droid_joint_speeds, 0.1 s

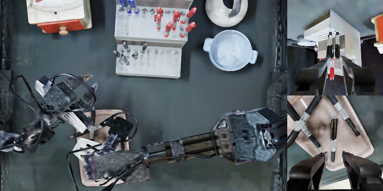R joints 13 51 -47 4 80 133, -154 105 63, -9 8 -99, -50 -87 -2, 26. L joints -21 -12 49 76 55 -117, 50 123 164, 62 -60 -51, 69 72 0, 16. Camera 1 1 852, 2 -1 -100, 1 -100 1

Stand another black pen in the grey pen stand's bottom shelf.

[-0.03, 0.01, 0.06, 0.07, -0.15, 0.12, 0.56, 0.00, 0.00, 0.00, 0.00, 0.00, 0.00, 0.75]
